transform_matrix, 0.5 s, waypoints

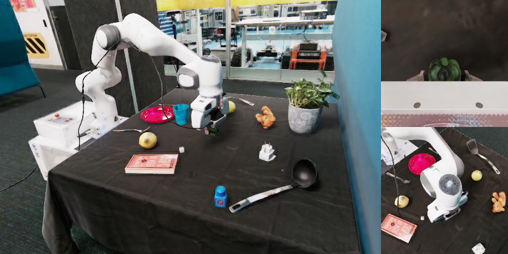R 682 -107 69, 0 0 -100, 27 96 0, 44. Camera 1011 -907 527, -42 78 -46, 90 44 -7
matrix: -0.964 0.267 -0.004 0.682 0.267 0.964 0.004 -0.107 0.005 0.003 -1.000 0.069; gripper: 0.044

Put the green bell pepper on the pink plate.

matrix: -0.873 0.488 -0.005 0.565 0.488 0.873 0.003 -0.050 0.006 0.001 -1.000 0.148; gripper: 0.000
